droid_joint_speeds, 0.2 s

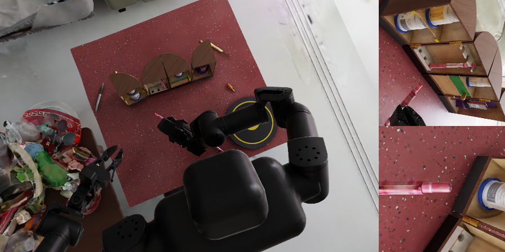R joints -46 -25 95 -107 -80 25 -64, 345 54 77, 60 24 -77, 53 -84 15, 9. L joints -44 101 -101 -119 48 -29 -10, 295 271 217, 55 -69 -47, -78 -62 0, 17. Camera 138 42 1349, 12 -5 -99, -38 -92 0

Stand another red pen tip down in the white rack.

[0.22, 0.06, 0.01, 0.32, 0.64, -0.66, 0.10, 1.00, 0.00, 0.00, 0.00, 0.00, 0.00, 0.00, 0.00, 0.82]
